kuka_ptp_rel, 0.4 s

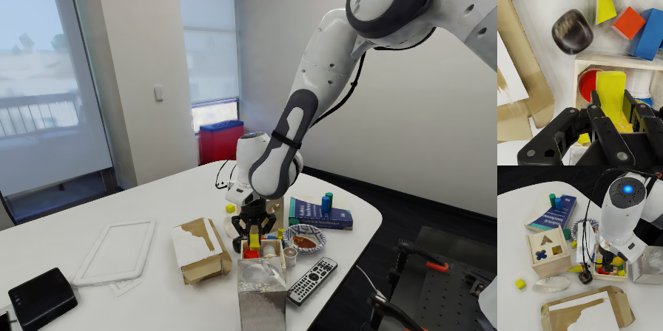R joints -12 49 9 -111 -20 159 -123, 592 -11 88, 2 0 -100, -72 -69 -1, 29. Camera 155 518 612, 60 -71 -37, -77 -63 -4

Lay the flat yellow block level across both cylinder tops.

PTP_REL {A1 -0.87, A2 -1.55, A3 0.69, A4 -0.65, A5 0.02, A6 -0.97, A7 -0.31}
GRIP(0.0)
